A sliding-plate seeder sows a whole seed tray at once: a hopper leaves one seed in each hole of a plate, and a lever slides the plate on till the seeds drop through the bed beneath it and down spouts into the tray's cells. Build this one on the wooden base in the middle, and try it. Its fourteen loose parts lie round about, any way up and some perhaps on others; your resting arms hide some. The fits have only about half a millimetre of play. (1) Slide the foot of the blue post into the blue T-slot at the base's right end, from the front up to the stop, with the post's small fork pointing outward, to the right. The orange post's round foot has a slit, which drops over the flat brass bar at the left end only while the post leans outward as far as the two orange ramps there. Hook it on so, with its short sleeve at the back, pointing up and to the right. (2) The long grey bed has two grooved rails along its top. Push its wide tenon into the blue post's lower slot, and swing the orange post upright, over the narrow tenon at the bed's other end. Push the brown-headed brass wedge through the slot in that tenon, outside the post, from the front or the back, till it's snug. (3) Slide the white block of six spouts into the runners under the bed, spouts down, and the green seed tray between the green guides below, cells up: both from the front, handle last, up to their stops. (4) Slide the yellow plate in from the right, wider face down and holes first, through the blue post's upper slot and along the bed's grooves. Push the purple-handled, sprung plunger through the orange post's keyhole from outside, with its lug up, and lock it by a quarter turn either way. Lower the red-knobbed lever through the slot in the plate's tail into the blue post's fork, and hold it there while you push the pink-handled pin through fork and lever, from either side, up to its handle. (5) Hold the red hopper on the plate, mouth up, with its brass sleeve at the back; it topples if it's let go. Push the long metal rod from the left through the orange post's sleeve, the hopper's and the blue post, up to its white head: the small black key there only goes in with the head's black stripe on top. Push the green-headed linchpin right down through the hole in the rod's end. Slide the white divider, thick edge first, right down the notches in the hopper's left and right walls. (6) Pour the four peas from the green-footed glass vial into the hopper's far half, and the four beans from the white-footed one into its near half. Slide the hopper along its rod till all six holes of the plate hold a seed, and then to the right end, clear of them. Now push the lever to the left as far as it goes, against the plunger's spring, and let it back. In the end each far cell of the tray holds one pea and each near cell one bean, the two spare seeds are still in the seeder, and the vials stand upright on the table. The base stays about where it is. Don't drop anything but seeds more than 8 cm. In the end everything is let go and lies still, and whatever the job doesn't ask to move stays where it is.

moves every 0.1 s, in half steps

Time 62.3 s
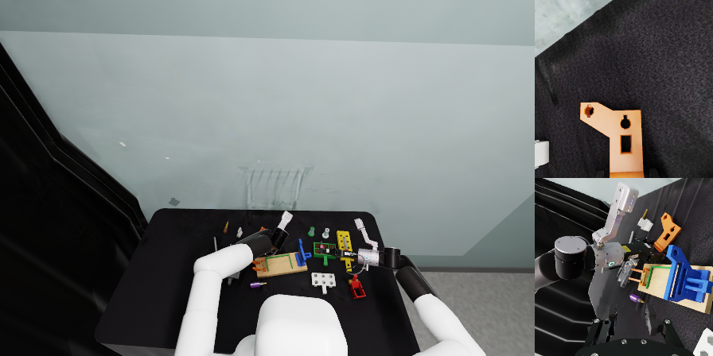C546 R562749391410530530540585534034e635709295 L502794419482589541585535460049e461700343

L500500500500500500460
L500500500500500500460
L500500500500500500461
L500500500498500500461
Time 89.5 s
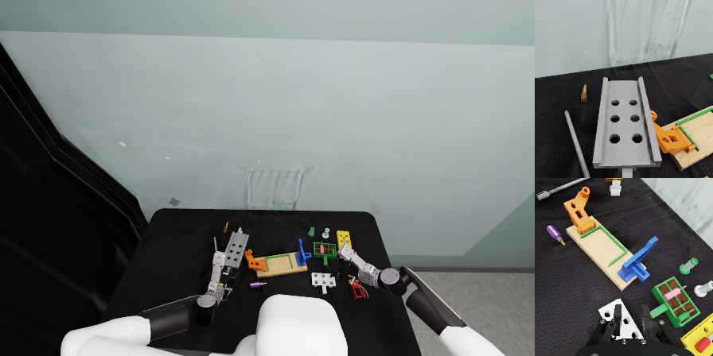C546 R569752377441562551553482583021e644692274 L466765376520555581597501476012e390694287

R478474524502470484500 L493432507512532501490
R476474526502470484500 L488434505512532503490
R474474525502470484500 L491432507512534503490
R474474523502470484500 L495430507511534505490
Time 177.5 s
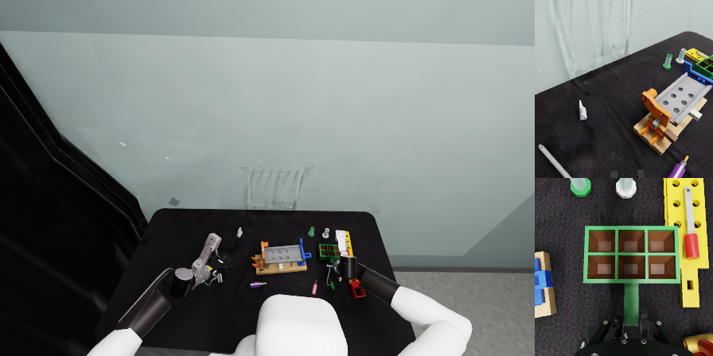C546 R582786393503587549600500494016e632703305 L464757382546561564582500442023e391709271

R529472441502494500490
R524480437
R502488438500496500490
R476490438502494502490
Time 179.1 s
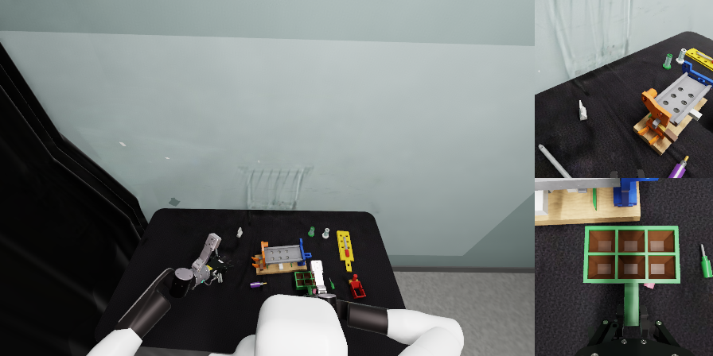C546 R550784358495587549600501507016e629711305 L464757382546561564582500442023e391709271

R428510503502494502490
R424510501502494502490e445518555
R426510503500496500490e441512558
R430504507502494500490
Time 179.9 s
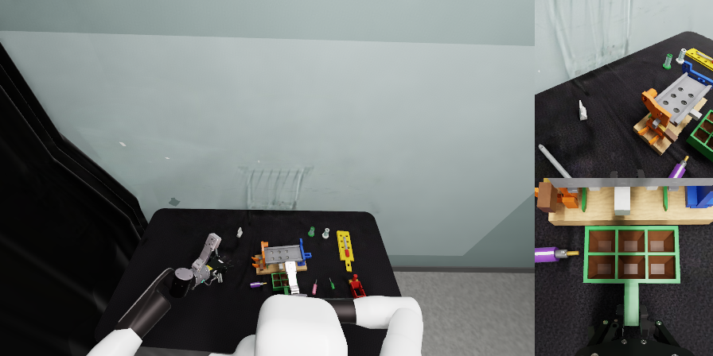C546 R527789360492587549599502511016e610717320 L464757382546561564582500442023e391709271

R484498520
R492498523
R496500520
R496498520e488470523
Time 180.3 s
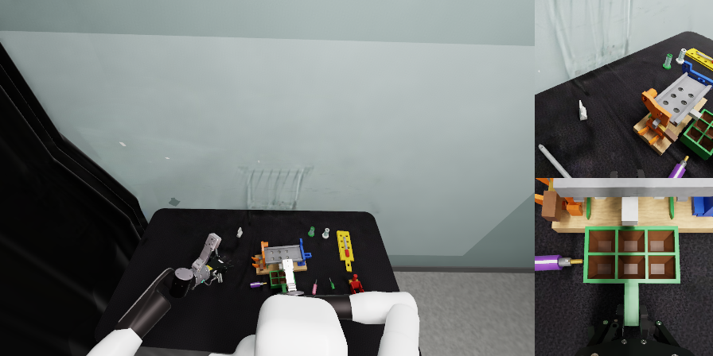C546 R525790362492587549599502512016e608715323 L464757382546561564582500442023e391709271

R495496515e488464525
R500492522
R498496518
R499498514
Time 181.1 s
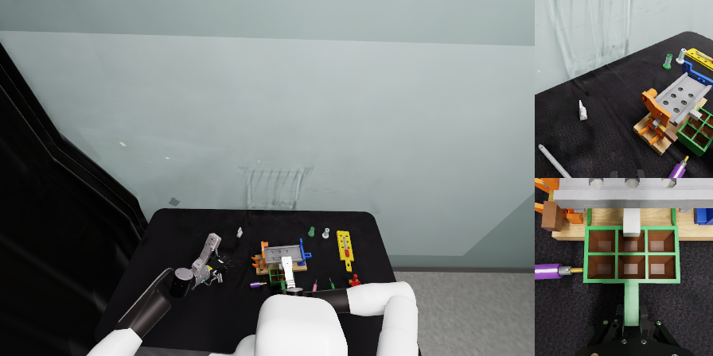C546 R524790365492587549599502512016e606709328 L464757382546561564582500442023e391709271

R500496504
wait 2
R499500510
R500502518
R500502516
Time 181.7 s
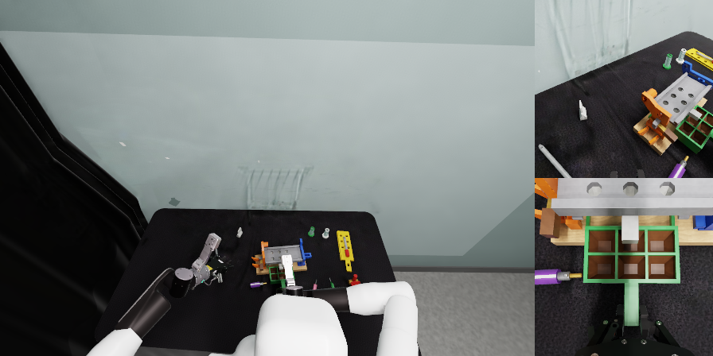C546 R525790368492586550599502512016e605708328 L464757382546561564582500442023e391709271

R497500512e489474515
R495500513e488470517
R498498518
R501498514
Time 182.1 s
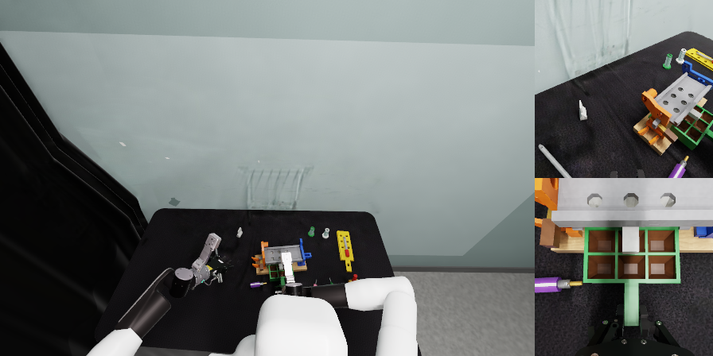C546 R524790370492586550599502512016e604704330 L464757382546561564582500442023e391709271

R499500510
R499500512e491482511
R499500510e491482509
R501498508
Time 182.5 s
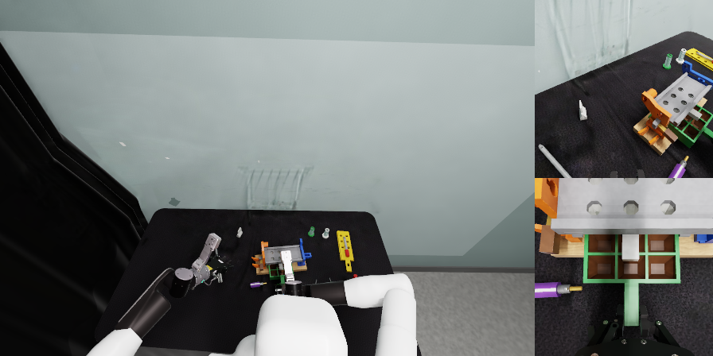C546 R524790372492586550599502512016e603702331 L464757382546561564582500442023e391709271

hold
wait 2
R500502496498500498490
R499500492496502498490
R499500494
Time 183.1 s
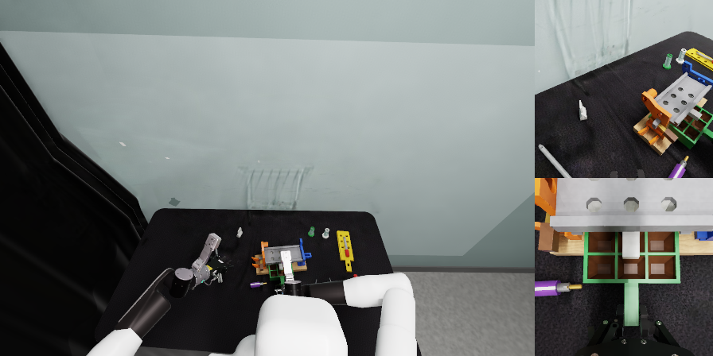C546 R524790371493587548599502511016e602702332 L464757382546561564582500442023e391709271

hold
hold
hold
R498500504
R499500508
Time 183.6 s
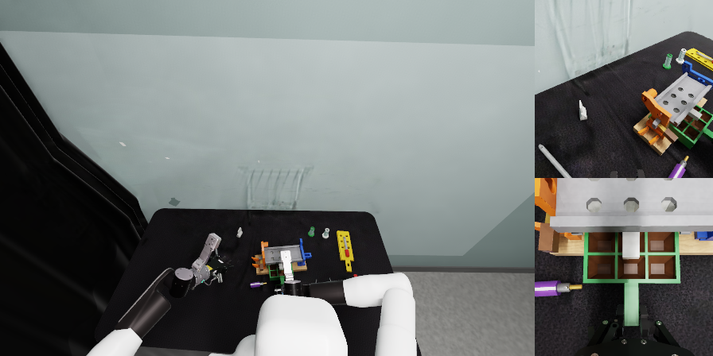C546 R524790371493587548599502511016e602702332 L464757382546561564582500442023e391709271

R499500506
hold
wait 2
R499498510
R500498518
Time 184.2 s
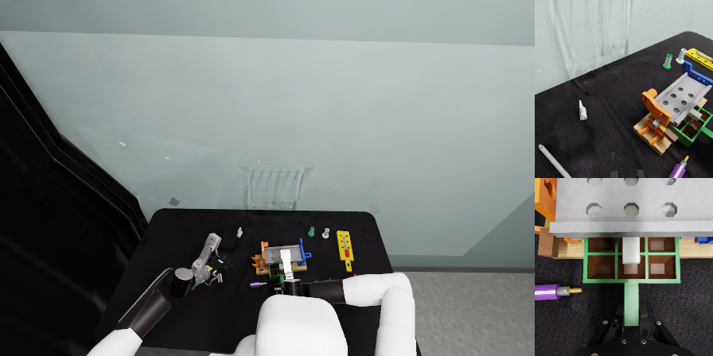C546 R524790373493587548599502511016e602702332 L464757382546561564582500442023e391709271

R499500514
R499500512
R499500514
R500498516
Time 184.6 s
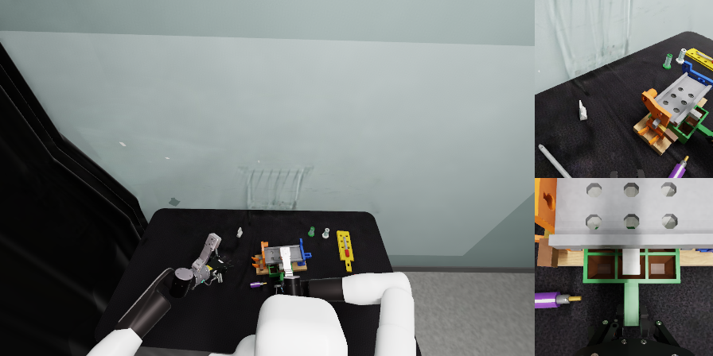C546 R523790375493587548599502511016e601702332 L464757382546561564582500442023e391709271

R499498512
R499500512
R499500514
R499498510
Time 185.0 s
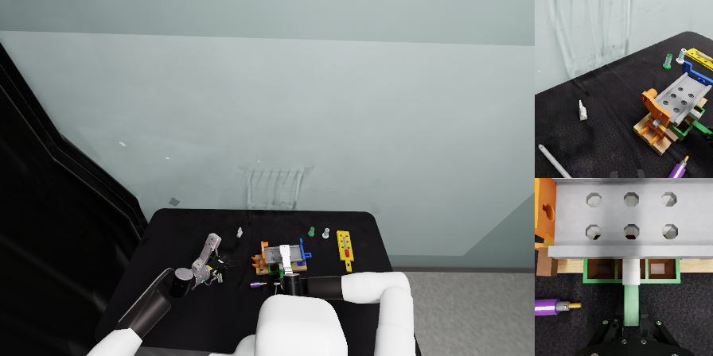C546 R523790378493587548599502511016e601702333 L464757382546561564582500442023e391709271

R500498504
hold
hold
R499500510
R498500518
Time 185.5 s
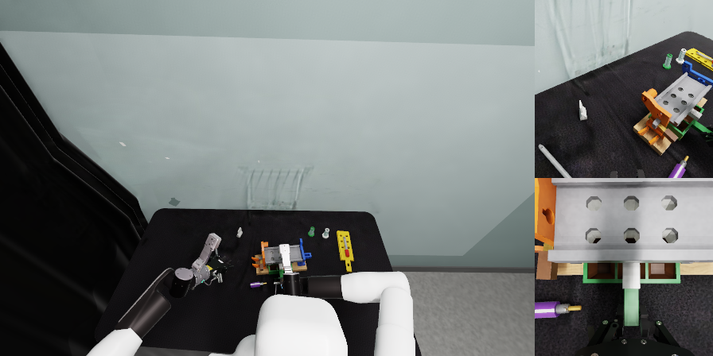C546 R523790379493587548599502511016e600702333 L464757382546561564582500442023e391709271

R498500516
R497500514
R497500514
R498498516
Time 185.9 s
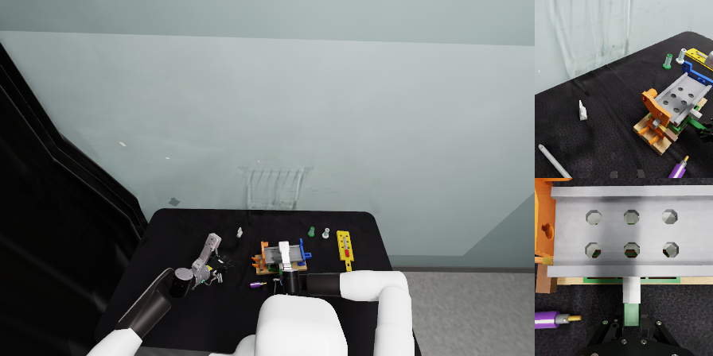C546 R522790382493587548599502511016e599701333 L464757382546561564582500442023e391709271

R499498512
R499500512
R497500514
R497500512
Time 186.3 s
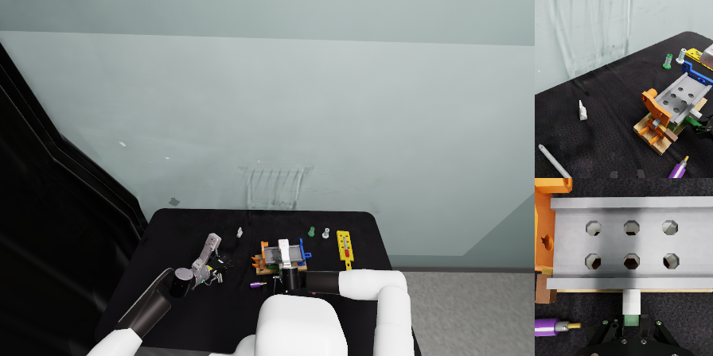C546 R522790384493587548599502511016e598701334 L464757382546561564582500442023e391709271

R499500506
Re504510496
Re504510496
hold
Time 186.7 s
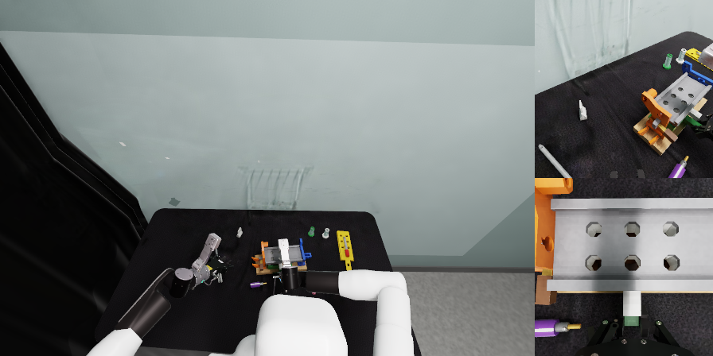C546 R522790384494588548599501511016e598702333 L464757382546561564582500442023e391709271

hold
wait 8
R500498502500500502514
R500498502500500502509
R500500502500500500508
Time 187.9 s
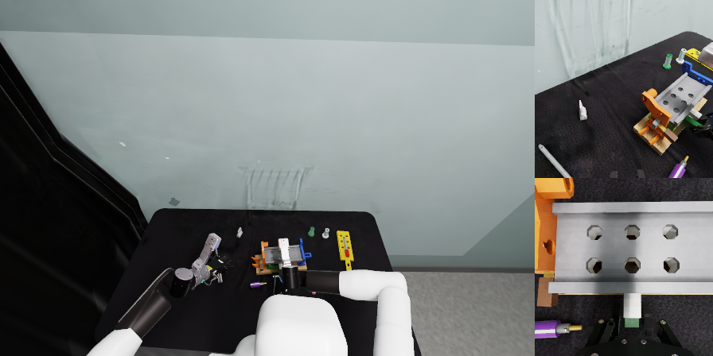C546 R522790385493587548599502511025e599702333 L464757382546561564582500442023e391709271

hold
hold
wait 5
R501478488
R504456478
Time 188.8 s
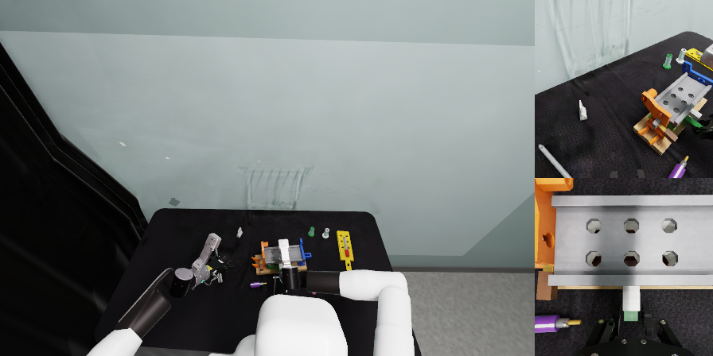C546 R522789383494588547599501511025e599702333 L464757382546561564582500442023e391709271

R523432488500502502500
R542424500
R568426522498506500505
R581430533496506500505
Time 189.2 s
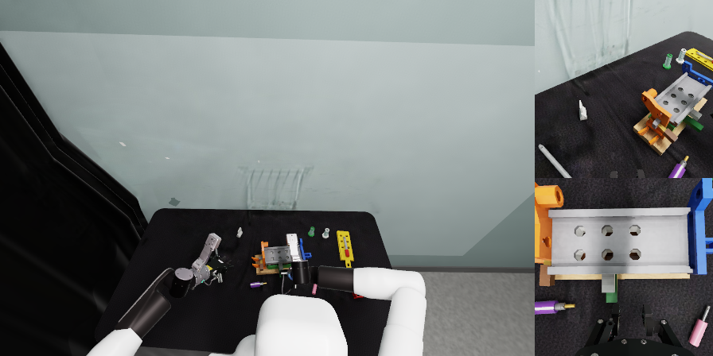C546 R532775382494589544600502510027e609695330 L464757382546561564582500442023e391709271

R584446540496508500500
R576464537498506502500e549490467
R571476533498506500500e543500468
R573488531496506500500
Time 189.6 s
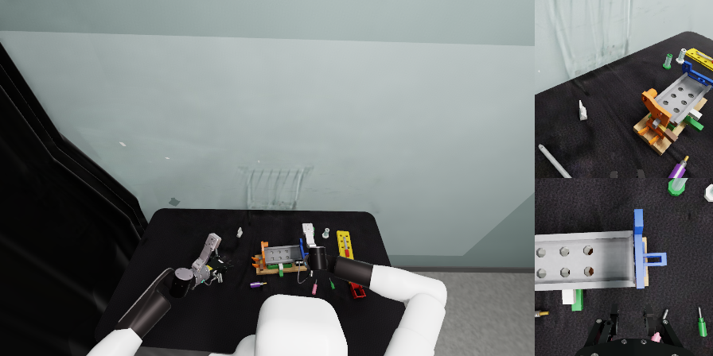C546 R546769388495591542600502507029e618691324 L464757382546561564582500442023e391709271

R571494531496506500500
R575494533496508500500
R575494533496506500500
R577494533498506500500
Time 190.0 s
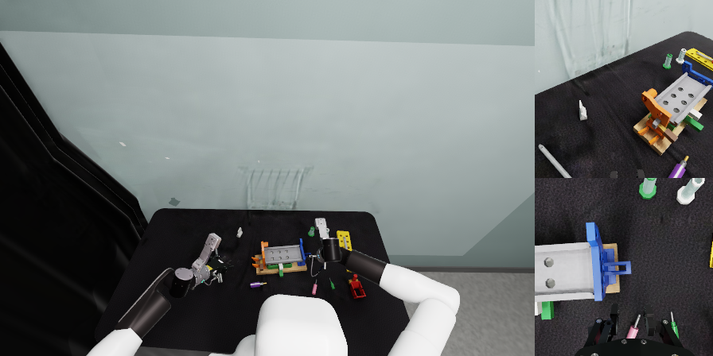C546 R560769393496592538600502504029e623690319 L464757382546561564582500442023e391709271

R577494533498506500500e524510476
R575496533496506500500e520514478
R573500531496508502500
R575498529496508500500
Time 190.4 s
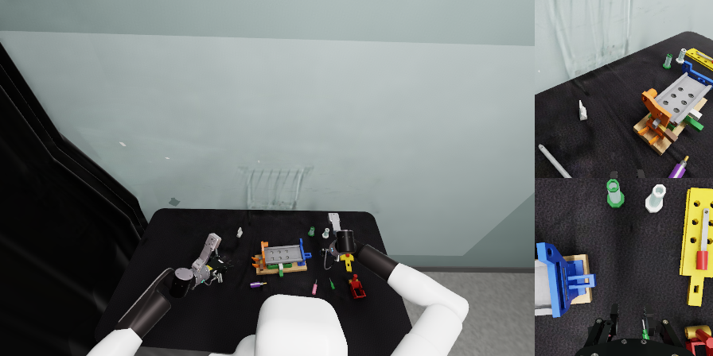C546 R574769399497593535600503501029e627691316 L464757382546561564582500442023e391709271

R577502529496506500500
R575504531498506500500
R577508531496508500500e503514494
R573518527496506500500e498520498
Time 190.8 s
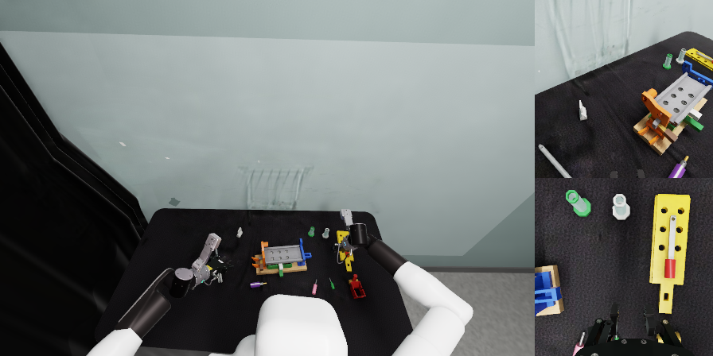C546 R588771404498594533600502499029e628692314 L464757382546561564582500442023e391709271

R567530526496506500500
R562534522494506501500
R538520517
R531522511
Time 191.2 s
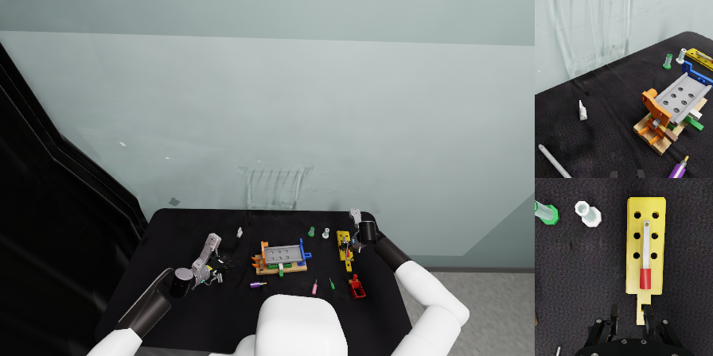C546 R598776408499595530600503496029e626694315 L464757382546561564582500442023e391709271

R525526512498502500500
R531530509
R523524510
R521518508498502498500
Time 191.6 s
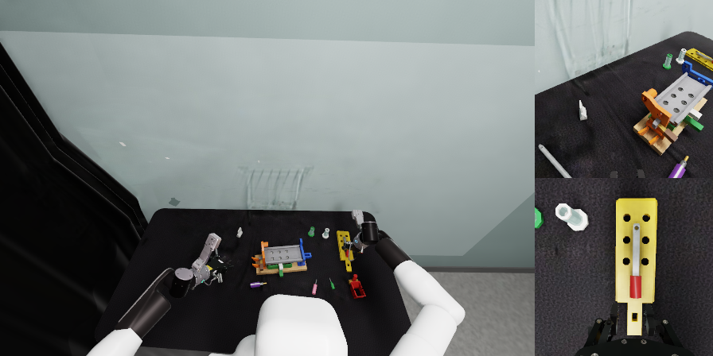C546 R603781410499596529600502495029e625696317 L464757382546561564582500442023e391709271

R513510505e493490509
R504510504e495490509
R505508506
R505510508
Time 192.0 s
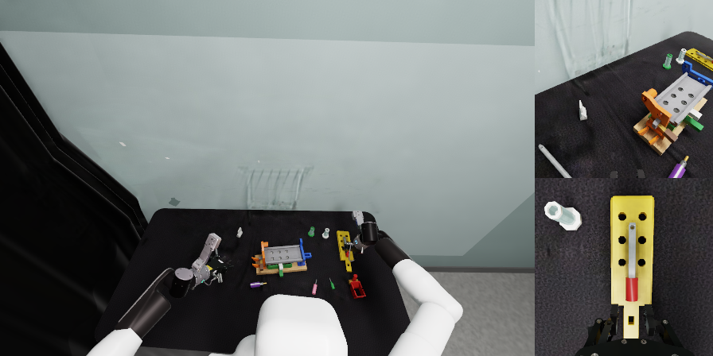C546 R604783410500596528600502494029e624695318 L464757382546561564582500442023e391709271

R505512506
R504516504
R504514504
R502506502
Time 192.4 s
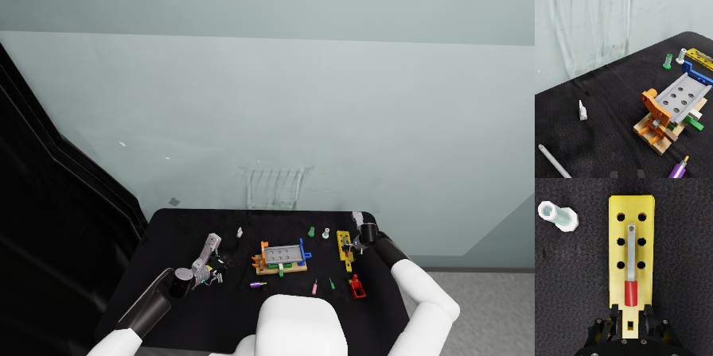C546 R604786411500596528600502494029e623696319 L464757382546561564582500442023e391709271

hold
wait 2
R501514508
R501526510500500498500
R501532506
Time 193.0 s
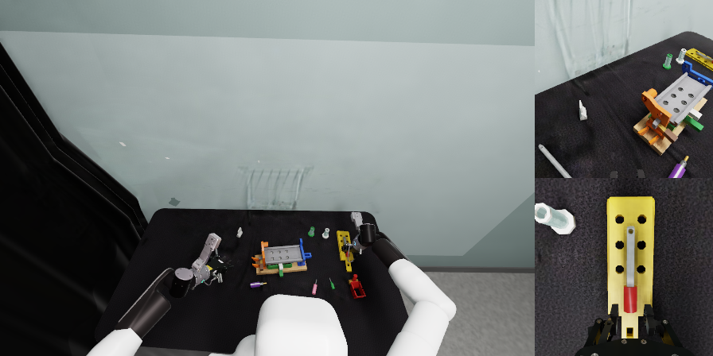C546 R604789412500596529600501494029e621697320 L464757382546561564582500442023e391709271

R499526506
R501520506
R501516506
R502516504
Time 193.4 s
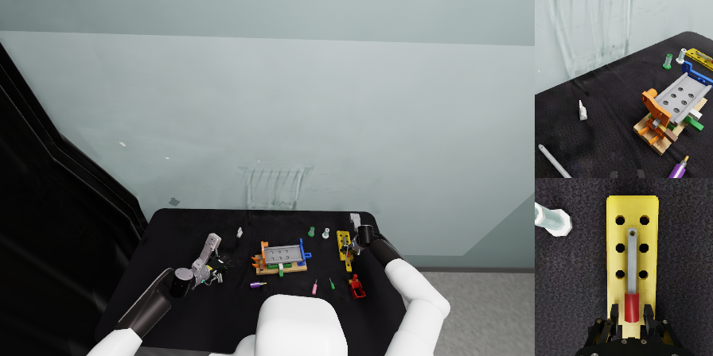C546 R604792413500596528600501494029e619699322 L464757382546561564582500442023e391709271

R502510502
R502510502
R500512504
R500512504e489496511
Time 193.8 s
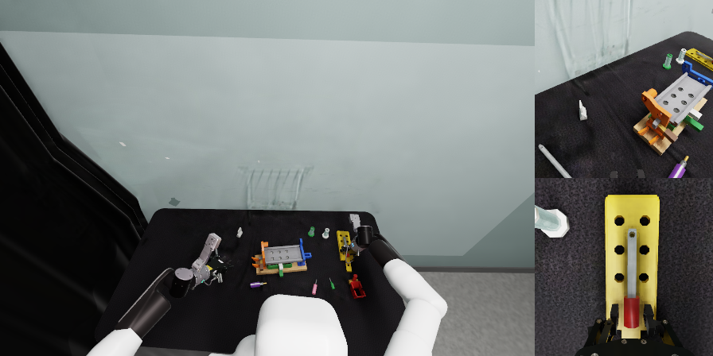C546 R604795414500596528600501494029e618700323 L464757382546561564582500442023e391709271

R500508502500502500471e493494509
R504498504500502498471
R502496504500500498482
R500496502500500500483
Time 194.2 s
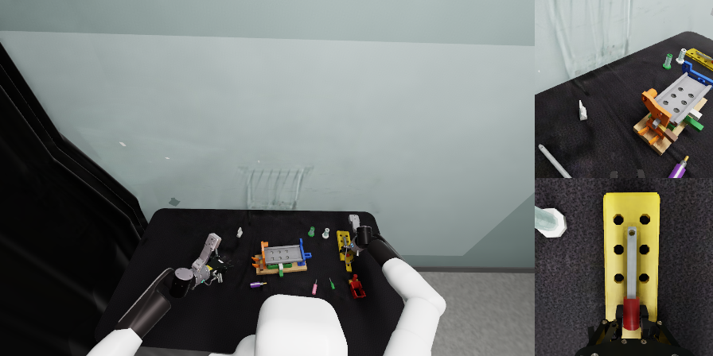C546 R604795414501596528600501494018e617699323 L464757382546561564582500442023e391709271

R500498502500500500483
R502498502500500500483
hold
hold
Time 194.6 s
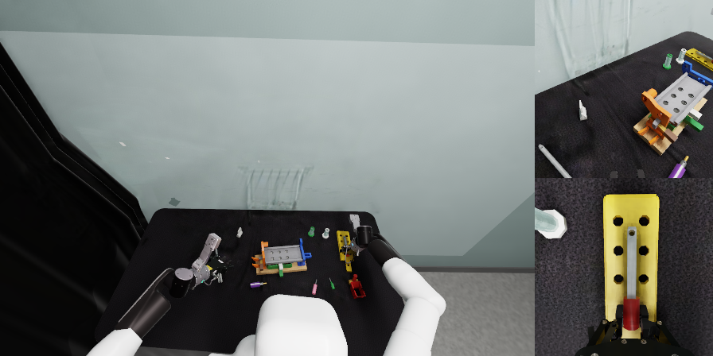C546 R605795414501596528600501494018e617699323 L464757382546561564582500442023e391709271

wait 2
R498478498
R494456497
R470458485
R449474471500500502490
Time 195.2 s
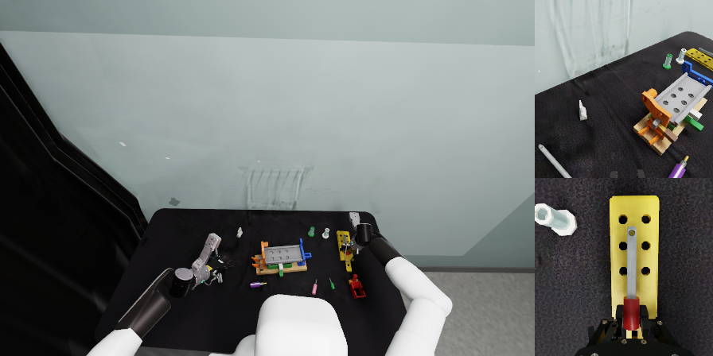C546 R601789411502596527600500493018e620696322 L464757382546561564582500442023e391709271

R440488463
R442496463498498500490
R440504461496498500490
R438508462
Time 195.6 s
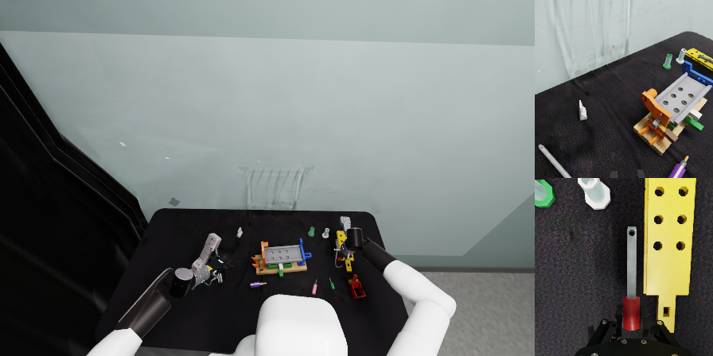C546 R590789404501597526600500494018e622696320 L464757382546561564582500442023e391709271

R464508477
R472508481
R472508481498502500490e501524494
R466510475e499528494
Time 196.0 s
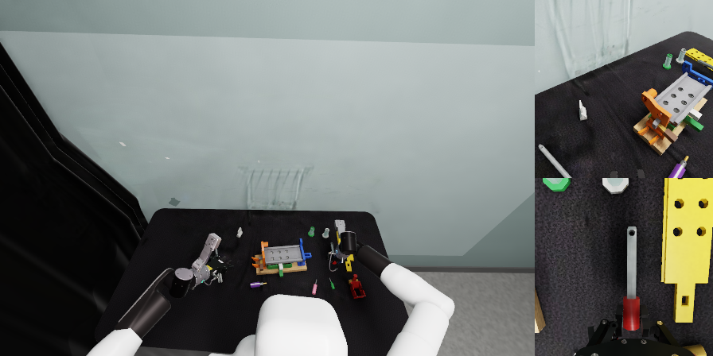C546 R584790400502597525600500493018e622698319 L464757382546561564582500442023e391709271

R468512479
R476512484
R483510490
R485510489
